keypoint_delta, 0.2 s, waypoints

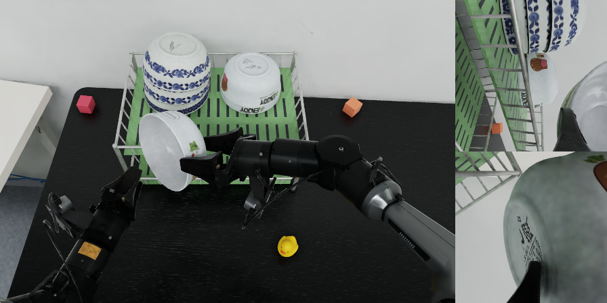R -40 534 320, -93 27 24, -35 -49 -80, 75. L -159 595 303, 33 7 94, 15 -99 3, 39. Camera 859, 1 85 52, 100 -1 0

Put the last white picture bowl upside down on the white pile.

R512488507501489496512533530 L476500501479502509481511503
